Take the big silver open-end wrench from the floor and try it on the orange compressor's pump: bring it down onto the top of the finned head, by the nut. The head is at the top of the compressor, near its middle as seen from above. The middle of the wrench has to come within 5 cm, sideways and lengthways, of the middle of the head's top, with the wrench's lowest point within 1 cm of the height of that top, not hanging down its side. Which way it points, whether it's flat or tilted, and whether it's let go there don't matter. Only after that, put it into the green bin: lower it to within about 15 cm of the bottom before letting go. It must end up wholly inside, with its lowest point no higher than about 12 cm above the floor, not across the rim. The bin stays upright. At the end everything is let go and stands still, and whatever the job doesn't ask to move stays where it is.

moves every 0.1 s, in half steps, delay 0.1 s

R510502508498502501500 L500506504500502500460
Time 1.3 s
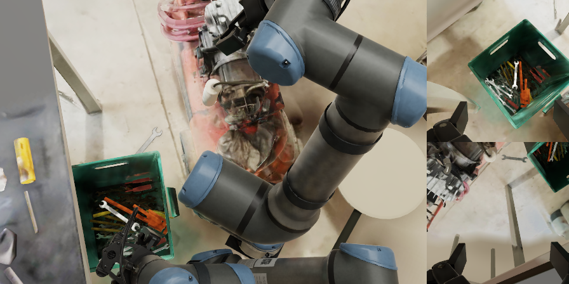C575 R508689354458588522450498414087 L450760253455587521546503589087

R518506515498504501500 L503510508498504501460
R544514534495510503500 L505524520496508500460
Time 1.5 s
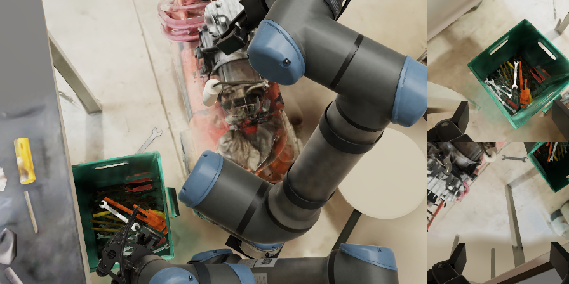C575 R508689355457588522449497414087 L451761253455587521547503588077

R564520547493514504500 L506534529494512499463
R595528563488520507500 L507556545492518498480
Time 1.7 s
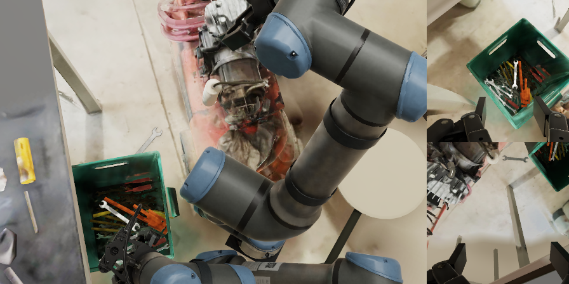C575 R513691358457588522446495416087 L451763255455587521549505587048

R611534570486522508500 L506566555490522499488
R629540568487524510500 L505586577485526498500
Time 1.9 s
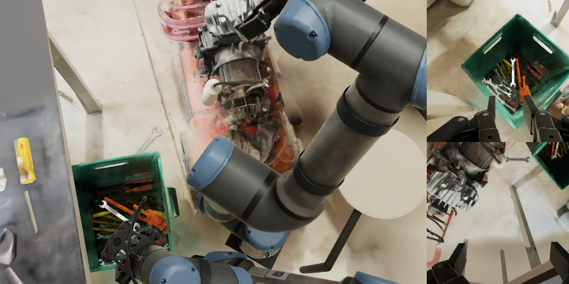C575 R521693363457587522441491419087 L452768259457588521554506584032

R632542562487524510500 L501596589482528497500
R638544551488526512500 L497606598478530495500
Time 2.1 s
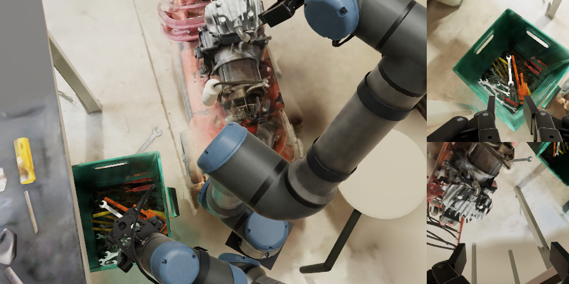C575 R533697370456587521436486425087 L452775266459589521561510579032

R637544547488526512500 L493606599479530496500
R639546534488526512500 L491606600478528495500
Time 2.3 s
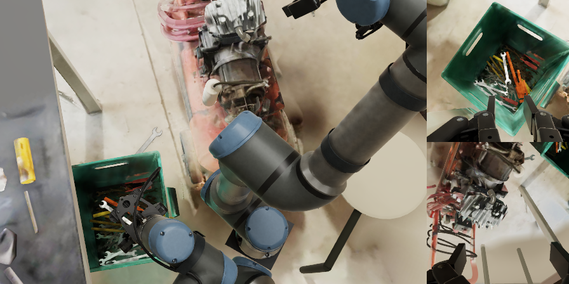C575 R545701374454586522431480431087 L452785275462591518568514571032

R641548530488524512500 L489606601479526496500
R644550519490524514500 L488604602477526493500
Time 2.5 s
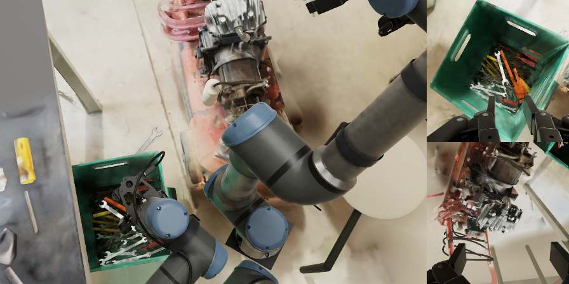C575 R558705377453585522426475437087 L451794284464592515575518564032

R644552512491524512500 L486602603477528493500
R639552501491524512500 L481598606476528491500
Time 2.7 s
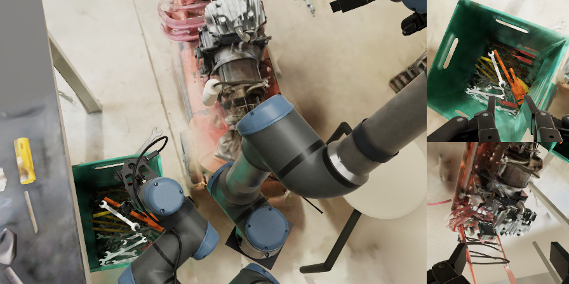C575 R571710379451584523423470444087 L450804293468594511580521556032

R637552498491524512500 L478596605477528493500
R623548490493520511500 L475594607478528490500
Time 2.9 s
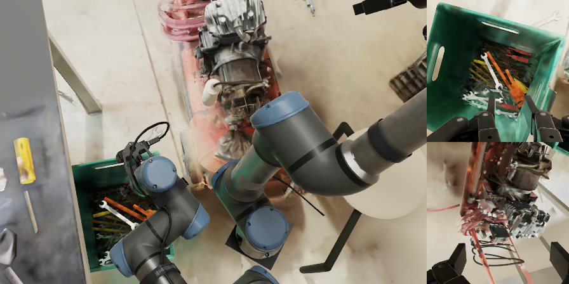C575 R584715379450583525420466451087 L448813303471595507585523547032

R609544487495518510500 L473592608478528490500
R583534486496514509500 L471592609477528489500
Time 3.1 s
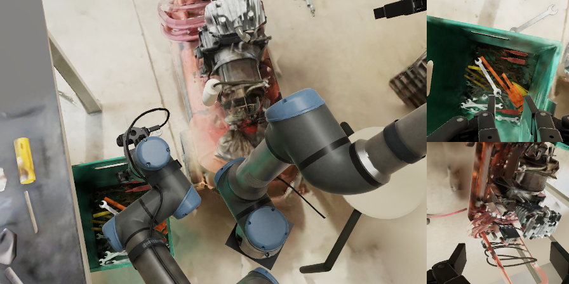C575 R595719378448581526418462457087 L446822312474597502590523538032

R570530487496512509500 L473592608475528490500
R544518492499508506500 L473596604475528490500
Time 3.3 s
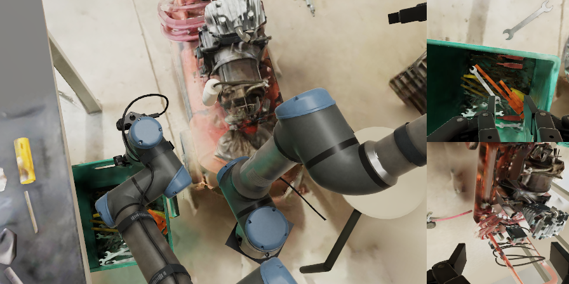C575 R602722377447580527418459461087 L443830322477597497593522528032

R531512493 L474602598476528491500
R512504497 L475612588478528490500
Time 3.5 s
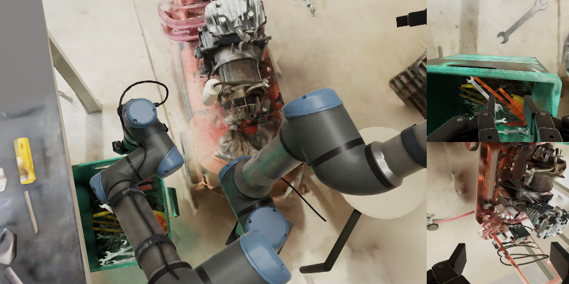C575 R606724376446580528417457463087 L441839332480598491596521518032

R506502499 L478618579477528489500
L481626564475530490500
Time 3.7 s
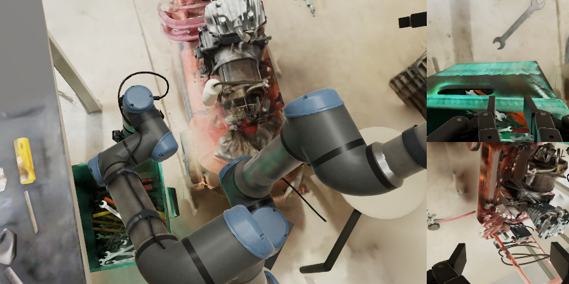C575 R607724376446579529417458463087 L439849340482597486598519508032

L483632553476530491500
L487640536476530491500
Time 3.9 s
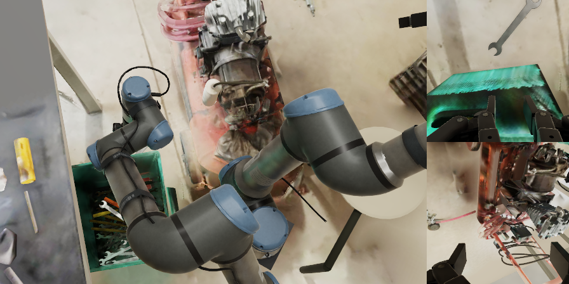C575 R607724376447579529417458463087 L437861345484597480599516497032

L487642529477530493500
L489644521477530493500
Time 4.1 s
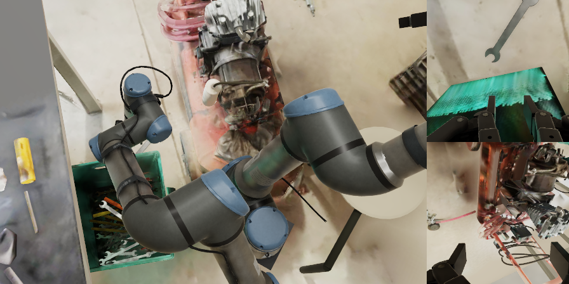C575 R607724376446579529417458463087 L436873349484595474598513487032

L489646516479530492500
L491640515479528492500
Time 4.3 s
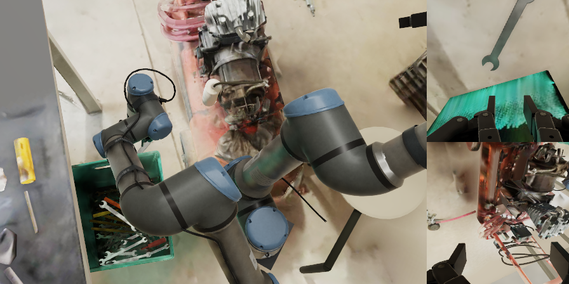C575 R607724376446579529417458463087 L435887350483594469597509476032

L491636515479528492500
L492620517481526493500
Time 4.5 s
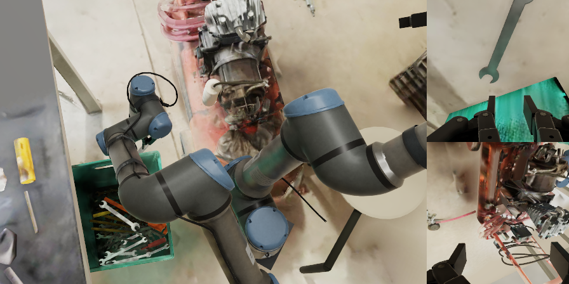C575 R607724376446579529417458463087 L434899352483592464594505467032

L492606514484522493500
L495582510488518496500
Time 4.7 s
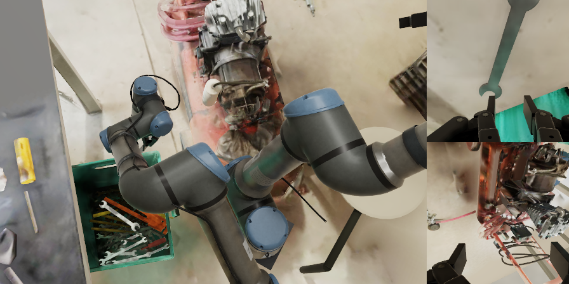C575 R607724376446579529417458463087 L433910353482590460591500460032

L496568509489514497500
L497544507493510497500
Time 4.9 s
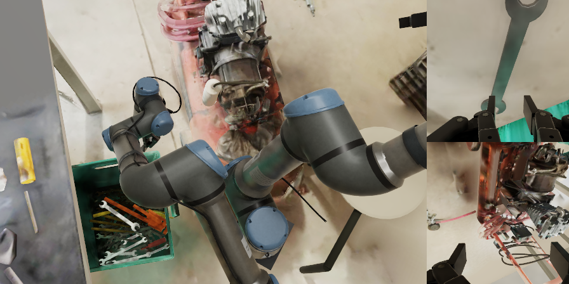C575 R607724376446579529417458463087 L432917354481589458589498455032

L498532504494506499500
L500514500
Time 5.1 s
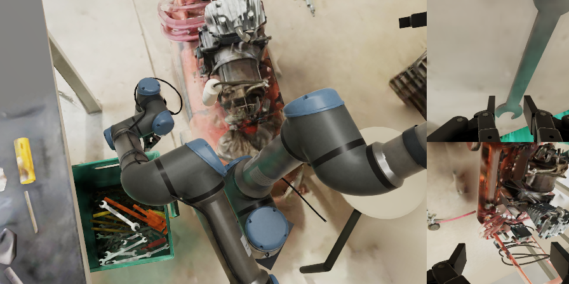C575 R607724376446579529417458463087 L432921355480588457588496452032

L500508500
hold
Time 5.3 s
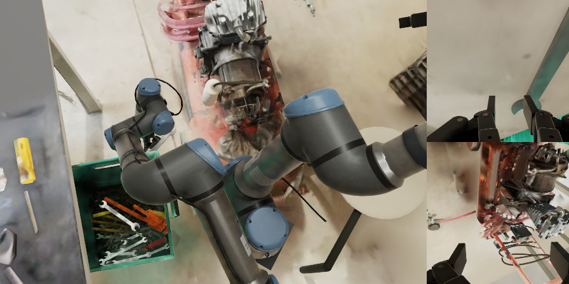C575 R607724376446579529417458463087 L432922355480588456587496452032

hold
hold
